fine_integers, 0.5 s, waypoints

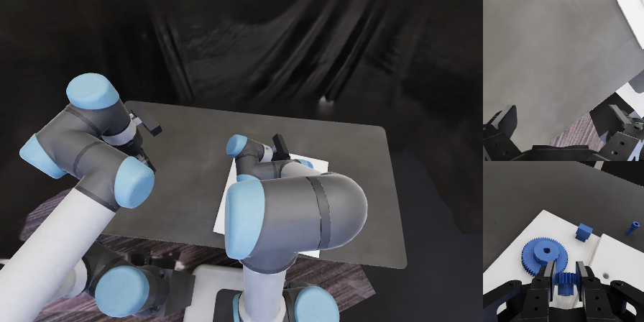R 468 -227 63, 8 -81 -59, -93 -26 24, 20. L 324 255 297, -3 0 -100, -66 -75 2, 85. Camera 40 -42 951, 44 3 -90, 10 -100 2
46753,-22731,6295,19168,-12770,7441,1987,32416,25544,29652,29264,-11073,-454,8492

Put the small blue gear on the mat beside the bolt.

46933,-22677,7575,19168,-12848,7543,0,32413,25546,29647,29264,-11073,-455,8498
